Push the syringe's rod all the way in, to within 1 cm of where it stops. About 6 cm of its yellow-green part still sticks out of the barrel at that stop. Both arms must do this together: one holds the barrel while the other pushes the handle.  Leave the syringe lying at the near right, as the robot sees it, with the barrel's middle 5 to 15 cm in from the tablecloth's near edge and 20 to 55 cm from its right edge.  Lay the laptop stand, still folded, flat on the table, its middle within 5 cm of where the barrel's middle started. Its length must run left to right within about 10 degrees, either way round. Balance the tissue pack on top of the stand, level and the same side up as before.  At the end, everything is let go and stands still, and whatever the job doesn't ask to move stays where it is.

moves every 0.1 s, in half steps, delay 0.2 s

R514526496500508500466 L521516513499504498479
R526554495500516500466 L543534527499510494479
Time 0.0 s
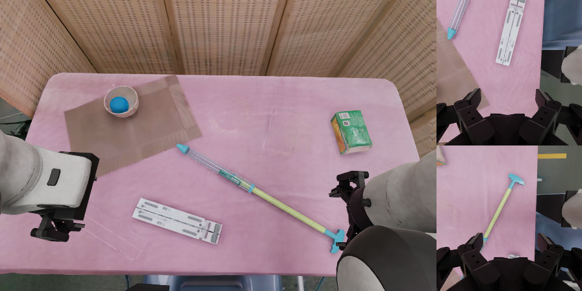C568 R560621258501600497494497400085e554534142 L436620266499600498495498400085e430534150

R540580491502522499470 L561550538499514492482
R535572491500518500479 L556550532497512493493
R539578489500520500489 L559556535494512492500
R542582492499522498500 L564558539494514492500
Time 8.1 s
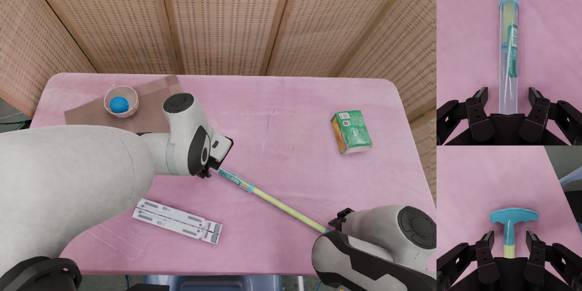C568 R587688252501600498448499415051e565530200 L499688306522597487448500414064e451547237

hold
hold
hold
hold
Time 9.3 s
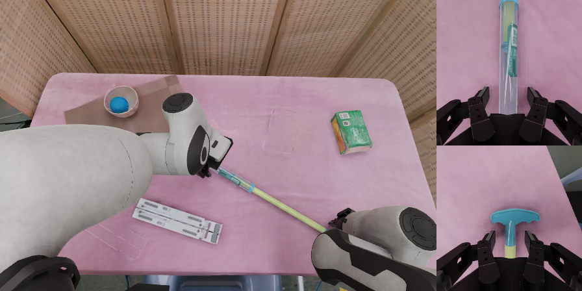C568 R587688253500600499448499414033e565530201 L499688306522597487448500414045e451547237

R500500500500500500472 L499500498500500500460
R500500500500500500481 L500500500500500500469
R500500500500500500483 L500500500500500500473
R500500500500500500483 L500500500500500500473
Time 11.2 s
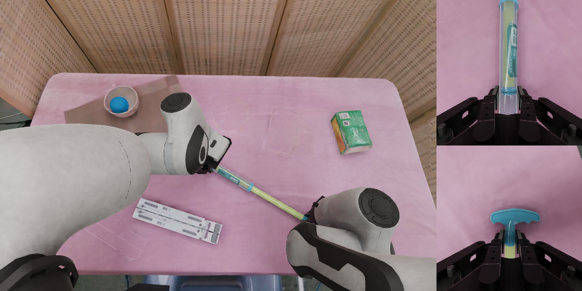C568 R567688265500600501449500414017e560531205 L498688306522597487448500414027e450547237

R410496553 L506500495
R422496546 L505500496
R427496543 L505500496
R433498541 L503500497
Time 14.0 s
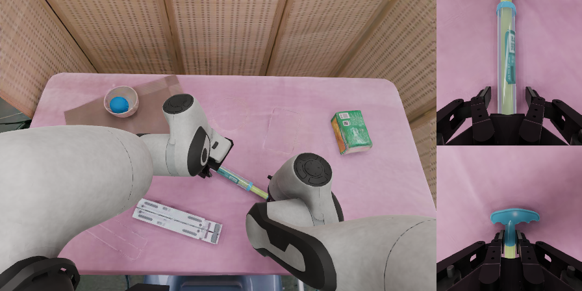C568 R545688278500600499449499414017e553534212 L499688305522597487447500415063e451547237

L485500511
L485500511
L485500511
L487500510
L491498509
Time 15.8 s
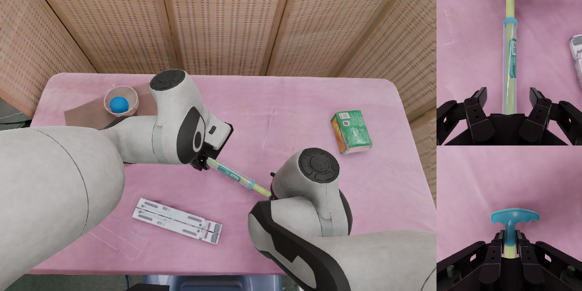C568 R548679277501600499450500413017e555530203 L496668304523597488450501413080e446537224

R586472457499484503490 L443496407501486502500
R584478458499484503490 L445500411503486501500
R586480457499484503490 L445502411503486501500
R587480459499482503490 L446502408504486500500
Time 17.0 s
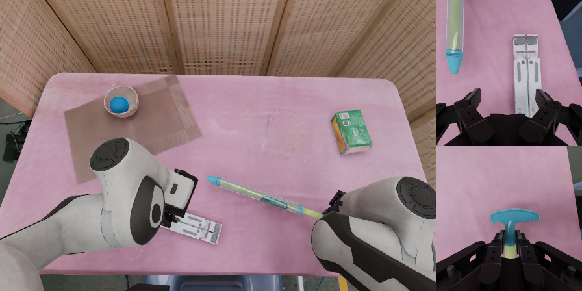C568 R585677261501600498469498405017e562528191 L476671269524596489468497405085e438528199

R587484463503480501490 L475496463506498499500
R585484464503480501490 L486494484506500499500
R587484465503480501490 L494494496506502499500
R590484466503480501490 L495496498506502499500
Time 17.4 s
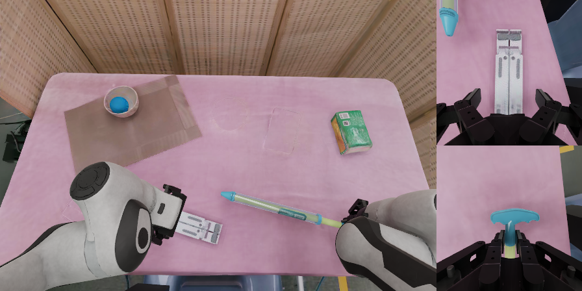C568 R598677255501600498476498403017e565527189 L471672262525596490471497404085e437526192

R587484470503480501490 L495498498
R590492471503480501490 L495500498
R589500473503480501490 L497500497
R582506477501482502490 L497500497
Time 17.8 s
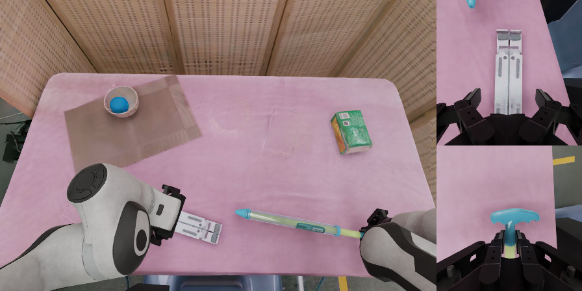C568 R611677248501600498485499401017e568528188 L471671262525596491471498404085e436526191

R560524488501488502490 L497500497
R539536498501492502490 L497500497
R522542505 L497500497
R514534507 L497500497
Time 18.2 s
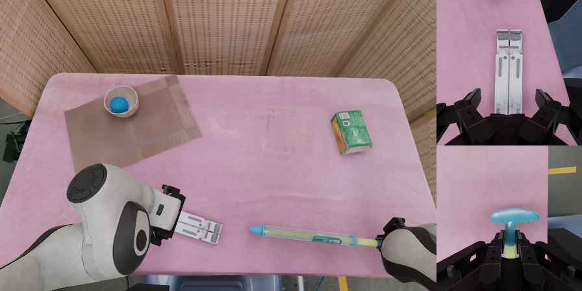C568 R618678245501600500489500401017e570528190 L471671262525596491471498404085e436526191

R511530510 L498498496
R507524516
R506522519
R506520517
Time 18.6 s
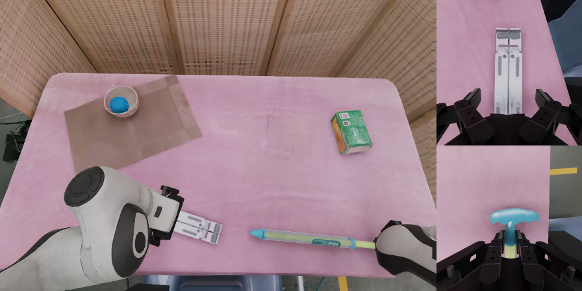C568 R619683244501600499490499401017e572530196 L471672262525597492471500404085e436526191

R507520516
R507520515
R507518515
R508512514
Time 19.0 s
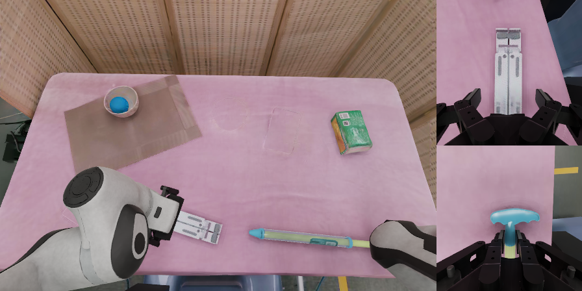C568 R619686244501600499490499400017e572531200 L471671262525597492470500404085e436526190

R510508513
R513504514
R512502512
R512502512
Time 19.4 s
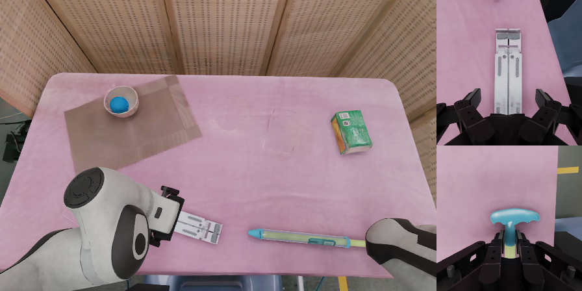C568 R618688244501600499491499400017e573532202 L471671261525597492470500405085e436526190

R512502512
R512502512
R512502512
R509502511
R505502506
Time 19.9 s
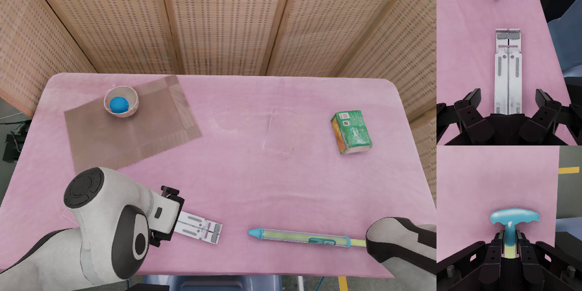C568 R619688245501600499491499400017e573532202 L471671261525597492470500405085e436526190

hold
hold
hold
R500500500498500501530 L500528500
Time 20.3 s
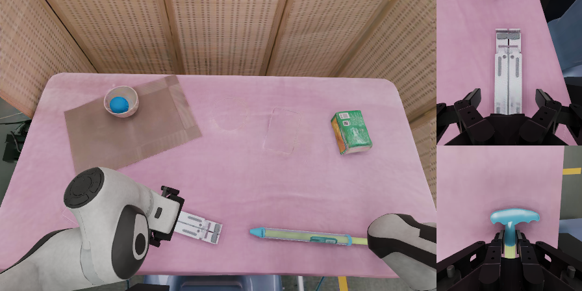C568 R620688246501600500491500400017e573532203 L471671261525597492470500405085e436526190

R500500500498500501530 L501552502
R500500500498500501529 L500570500
R499500498498500501520 L500566500
R497500499498500501511 L499564503495502502500
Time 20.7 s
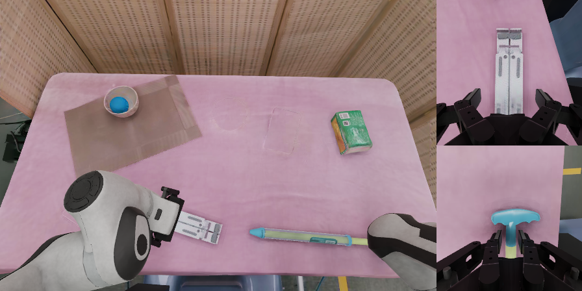C568 R620688246501600499491500400036e573532203 L471674261526596494471502404085e437527193

L501554508
L507548515
R497498499 L507542516
R497498499 L509538516
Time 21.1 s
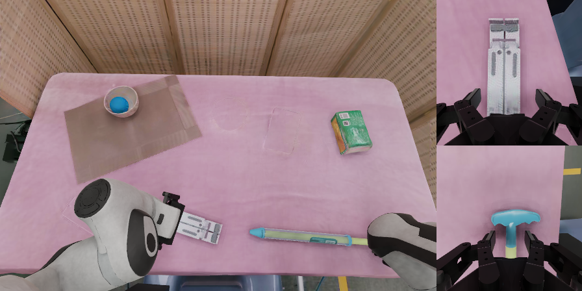C568 R620688246501600499491499400047e573532204 L470682260525597493471501404085e440528202

R497498499 L509536516
R497498499 L508534514
L508534514
L510532513
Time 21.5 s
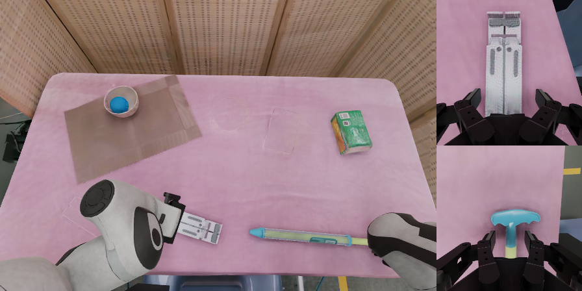C568 R620688246500600499491499400047e573532204 L470685260525597493471501404085e442529206

L510526513
L510520513
L508514514
L508512514
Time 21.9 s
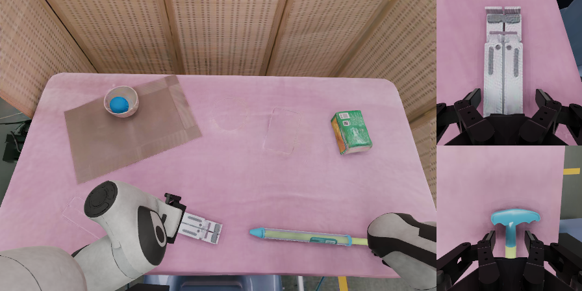C568 R620688246500600499492499400047e573532204 L470688260524597493470500404085e443530209

L508510512
L504508509
L504508509
L503506507
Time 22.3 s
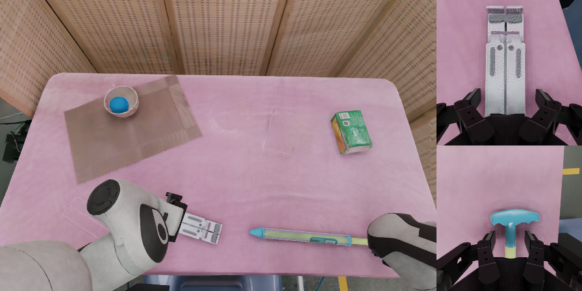C568 R620688246500600498491498400047e573532204 L471688261525597492470500405085e444531211

L503506507
L503506507
L503506507
L503506507
L503506507
L502506505
L502504504
hold
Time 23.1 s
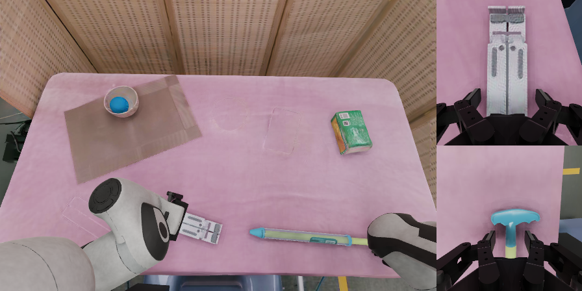C568 R620688246500600499491499400047e573532204 L471689261525597492470500405085e444531212

hold
hold
hold
L498500501500500500460
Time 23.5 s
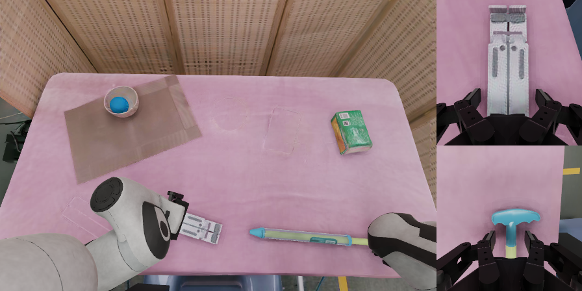C568 R620688246500600499491499400047e573532203 L471689262525597492470500405085e444532212

L498500501500500500460
L498500501500500500460
L498500501500500500460
L498500501500500500460
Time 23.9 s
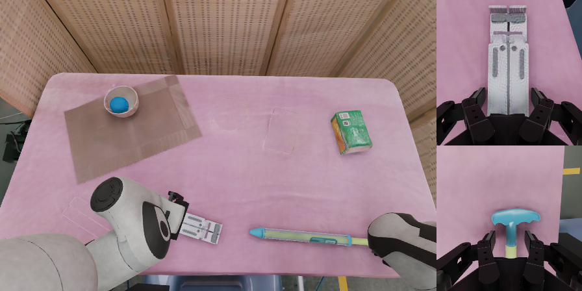C568 R620688246500600499491499400047e573532203 L471689262525597492470500405062e444532212

L497500499500500500460
L497500499500500500460
hold
hold
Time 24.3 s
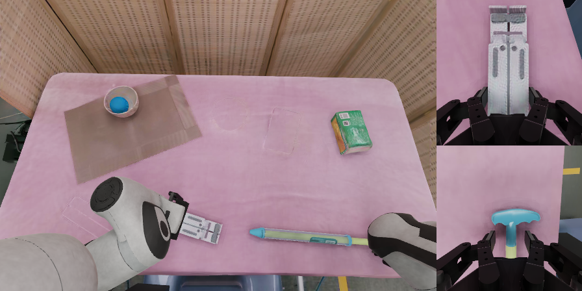C568 R620688246500600499491499400047e573532201 L471689262525597492470500405061e444531212

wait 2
R500452500 L498466501
R500406500 L498432501
R500382515503500501521 L510418517500496500490
R500374530507502501521 L522410530499490498490
R501384541508500503517 L527416536499488498490
R507422560503498503508 L537440549497486499490
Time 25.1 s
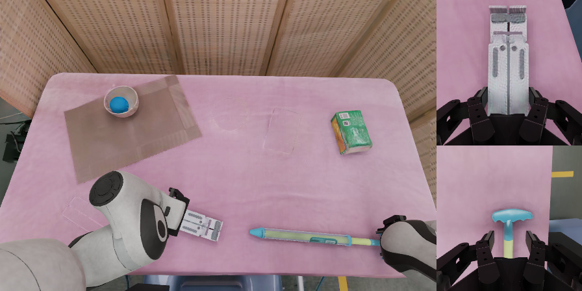C568 R621674247500600498492498400064e570528190 L473682266525597493471501404061e442530207

R517456578502496504500 L543462562496484500490
R525484594500496504500 L550478572496482500490
R520502579497496503500 L538490555494486501490
R525514585495494504500 L541498558495486502490
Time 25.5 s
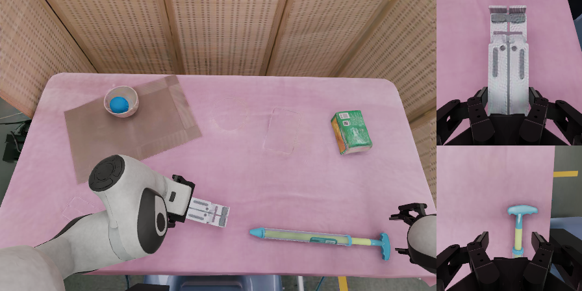C568 R621664254499600501493501400068e568527183 L478676274526596497477503403061e441529205

R529520590494494505500 L546502563493484503490
R531520604496492506500 L553500575493482503490
R528520588495494504500 L547498560495486502490
R529522594496492506500 L550498563495486502490
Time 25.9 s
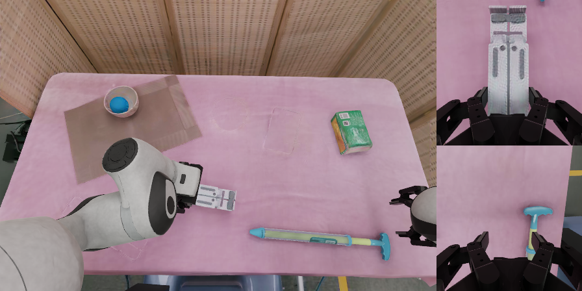C568 R624663265497600501494500400068e569528191 L483676284526596498484502401061e443531211

R527522600496492506500 L554498566495486502490
R529520610499492507500 L558496575495484502490
R524520592498494505500 L547494560495488502490
R525522596498494505500 L541502558495488502490
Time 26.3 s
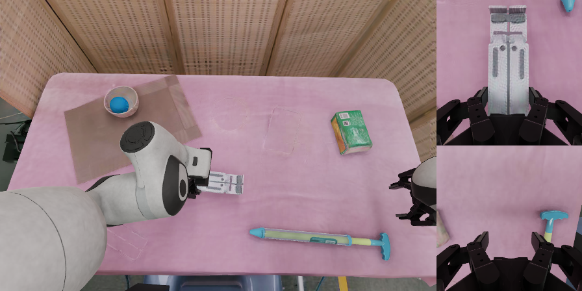C568 R627664277495600500497499400068e570532203 L491676295527596500491502400061e446535219

R527524600499492507500 L538510555495488502490
R527522610500492509500 L540516559495486504490
R526522592501494506500 L531512545495488504490
R528524597501494506500 L523520531497492503490
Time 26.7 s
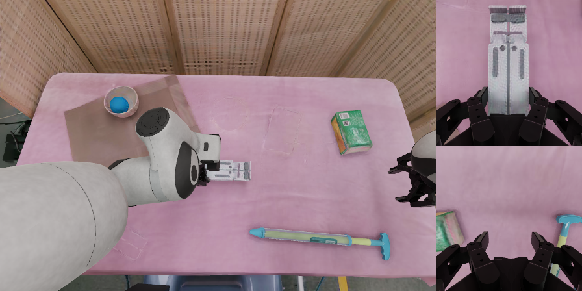C568 R630664288494600499499499400068e572536212 L496679303527596500497501400061e449539225

R527526600500492509500 L515524519497496503490
R530524611500492511500 L511530515
R525524594501494508500 L508520514
R527526600501494508500 L508522512
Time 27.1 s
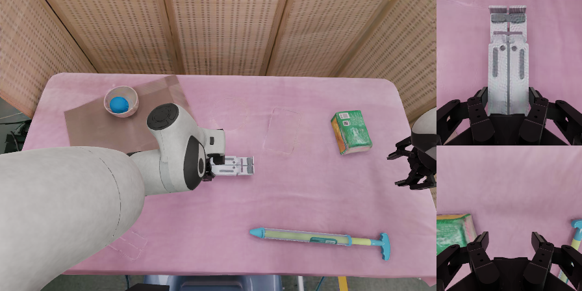C568 R632664298492600498501498400068e574540219 L498683304527596499498499400061e451542230

R525526605502492510500 L509522511
R527526615503492512500 L509526511
R523524599504492509500 L511518510
R523526601504492509500 L513506510
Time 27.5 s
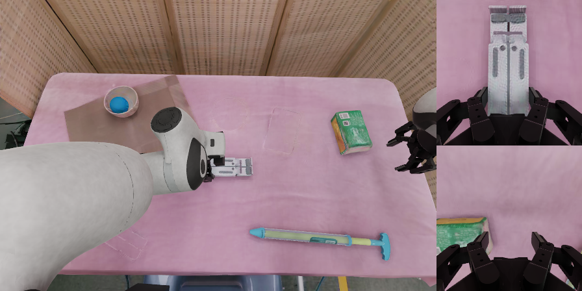C568 R635664309490600497503498400068e576546227 L497688305526597499499499400061e452544233

R523528606503492512500 L510502509
R525526614503492512500 L510502509
R523526601505494511500 L510502507
R521526596505494511500 L510502507
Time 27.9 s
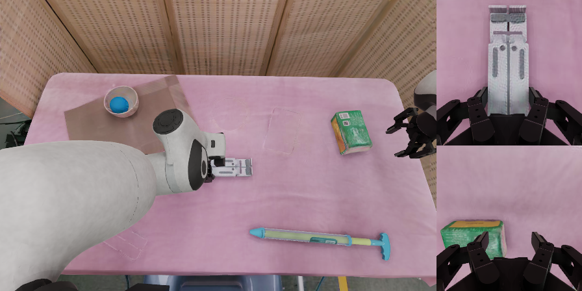C568 R638665320489599496506497400068e580553233 L497689305526597499499499400061e452545234

R516526585505494511500 L510502507
R514524579505496511500 L510502507
R513522573504496509500 L510502507
R511522568506496508500 L510502507
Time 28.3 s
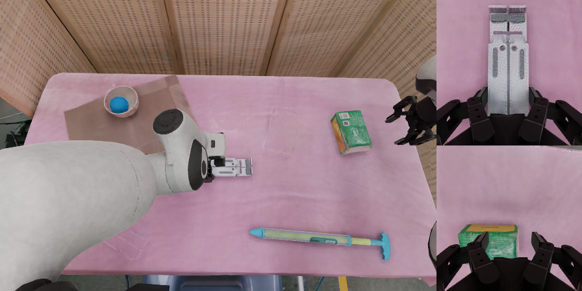C568 R641665328487599496508497400068e583561239 L498689305526597499499499400061e452545234

R507522560506498508500 L507502506
R505520555506498508500 L506502504
R503520551507498510500 L505502502
R502518549507500510500 L505502502
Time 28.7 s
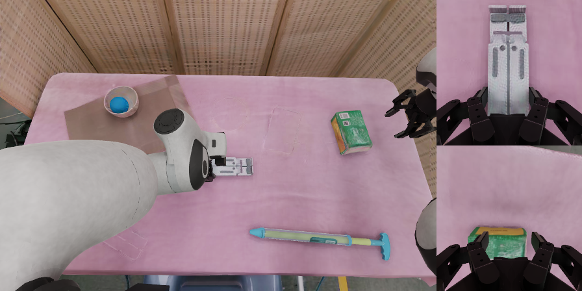C568 R643666334487599495510497401068e586568242 L498689306526597499499500400061e452546234

R502518549507500510500 L505502502
R502518543506500508500 L505502502
R499518538506500508500 L503502501
R498518534506502508500 L503502501
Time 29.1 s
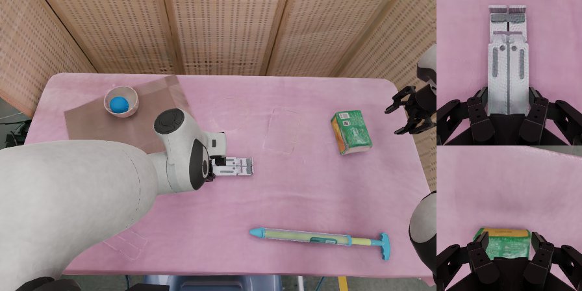C568 R644666336486599496511497401068e587571243 L498689306526597499499500400061e452546234

R496518530506502508500
R495516528506502508500
R494516527506502508500
R494516527506502508500
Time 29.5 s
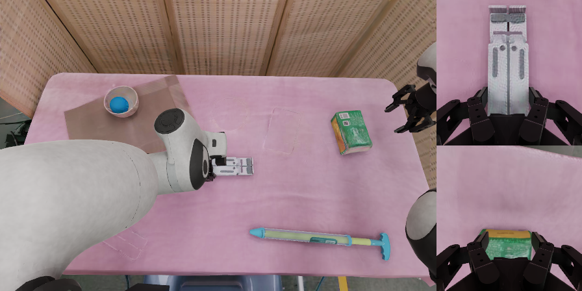C568 R644666337486599495511497401068e587572244 L498689306526597499499500400061e452546234

R494516525506500508500
R494516525506500508500
R494516525506500508500
R494516525506500508500
R494516525506500508500
R497514523505500506500
R502508519
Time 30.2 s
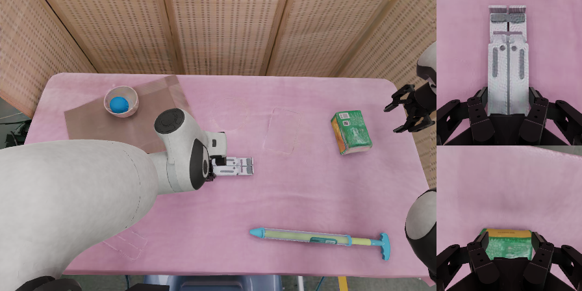C568 R643667338484599496510498401068e588573244 L498689306526597499499500400061e452546234

R504500514
R502494510
R500492509
R500492509
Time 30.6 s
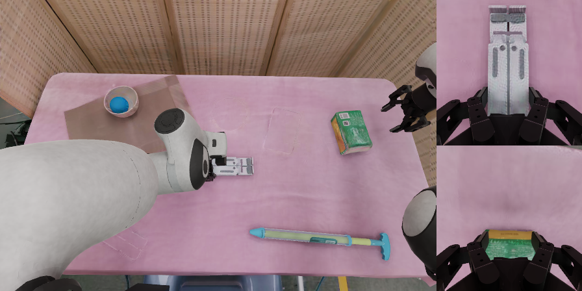C568 R643669339483598497510499400068e589576245 L498689306526597500499500400061e452546234

R499492507
R499494507
R499494507
R498494505
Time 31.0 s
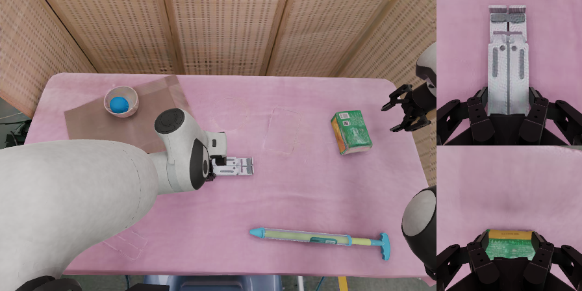C568 R643669340483598497510499401068e589576245 L498689306526597500499500400061e452546234

R498494505
R500494504
R500494504
R500494504
R496522500503500501500 L502500499500498500521
R493552494503502501500 L502500499500498500521
R492560493 L502500499500498500521
R495570494 L502468499500498500514
R498570496 L500434500500498500505
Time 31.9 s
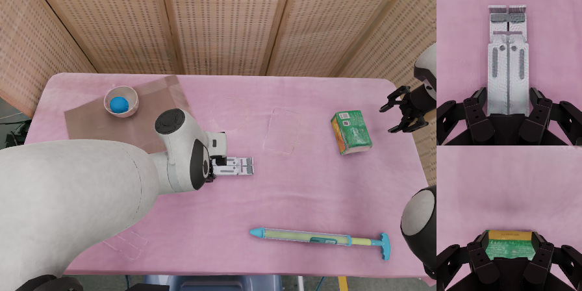C568 R643673339482598497509498400068e590578245 L499690306526597500499500400077e452546234

R500568500 L499404498
R501546502 L496410491
R492530501 L500402489496500502460
R484516503 L503398488497500503460
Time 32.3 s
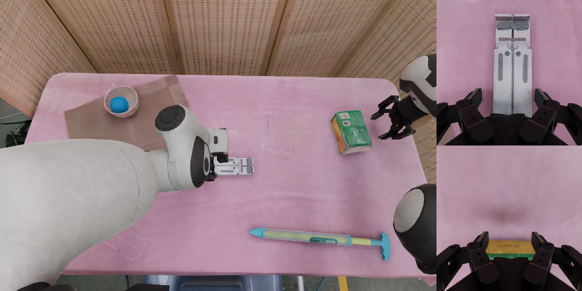C568 R642685338481598496508498400068e590581246 L501682309528596501500501400080e452543231

R477510502 L508396488495500504460
R467504499 L531416497496500500460
R461500496 L553440505497498497460
R455494492 L567464512496498495460
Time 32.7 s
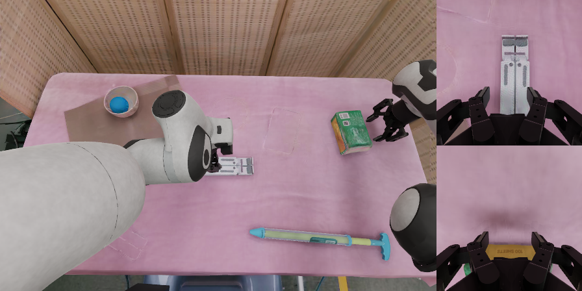C568 R640687339481598497508499400068e590582247 L504671310529596502501501400049e451540227

R463488490 L551482506495498498461
R455484487 L558492511494498496470
R450482485 L565498519496498495480
R440482483 L578498527495496494490
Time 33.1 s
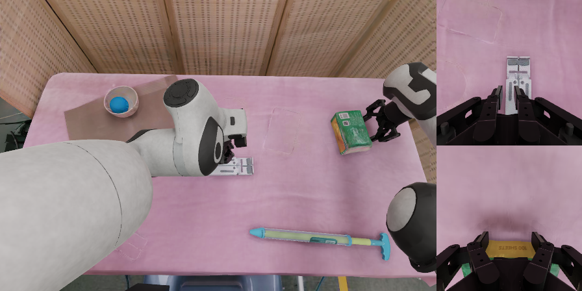C568 R636689339481598497510499400068e588581247 L514667312532595502501502400010e452541227

R448484482 L562496521495498494500
R443484481 L567496523495496494500
R443484480 L572494525497496493500
R436484480 L584492530496496491499
